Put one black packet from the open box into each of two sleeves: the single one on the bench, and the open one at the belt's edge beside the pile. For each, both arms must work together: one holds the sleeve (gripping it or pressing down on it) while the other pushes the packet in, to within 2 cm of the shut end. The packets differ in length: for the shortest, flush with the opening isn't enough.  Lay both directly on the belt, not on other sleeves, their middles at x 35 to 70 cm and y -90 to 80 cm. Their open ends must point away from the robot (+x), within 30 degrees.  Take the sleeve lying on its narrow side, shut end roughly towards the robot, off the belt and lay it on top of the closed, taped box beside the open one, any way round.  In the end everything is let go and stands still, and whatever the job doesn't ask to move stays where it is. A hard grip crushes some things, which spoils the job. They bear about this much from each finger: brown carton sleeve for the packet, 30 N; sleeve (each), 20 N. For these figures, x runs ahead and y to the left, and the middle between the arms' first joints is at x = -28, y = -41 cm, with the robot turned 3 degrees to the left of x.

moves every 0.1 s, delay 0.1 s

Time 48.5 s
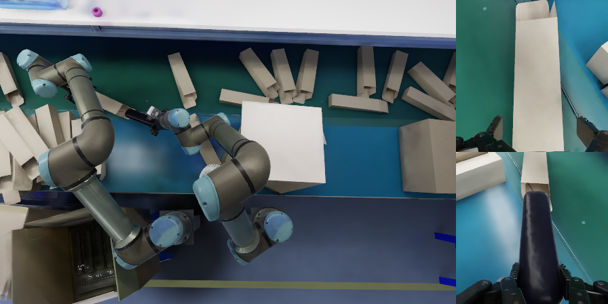C575 R419780357445580525542501591047 L336786395530595499457512410088

hold
hold
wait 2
R496501500499501499490 L502503500
R493502500499502497490 L504506499
R491504500499502497490 L505508499
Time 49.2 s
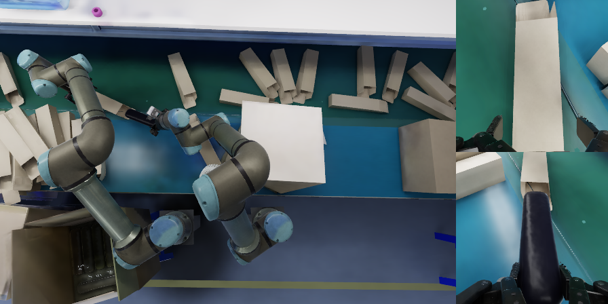C575 R418781357447581524543501590047 L337787395530595498457512410088

R492506501 L504509499
R494506502 L504509500
R495505502 L503510501
R496503501 L503510501
R497502501 L503510501
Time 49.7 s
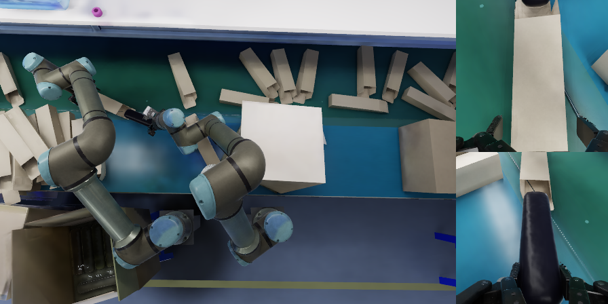C575 R415783358448582525543500590047 L338791395530595499457512410088

L504512499
L504512500
L503512500
L503512501
L503512500
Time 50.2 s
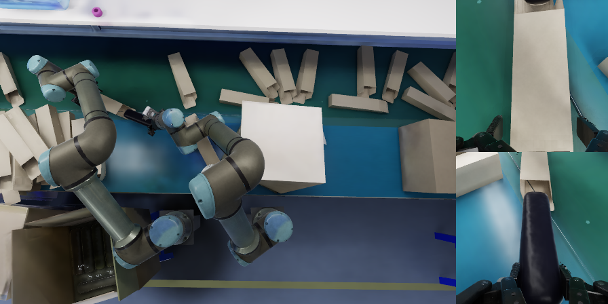C575 R415783358448582525543500590047 L340795394530595499457512410088

L503510500
L502507500
L501506500
L501504500500500500482
R500500500 L500503500500500500482
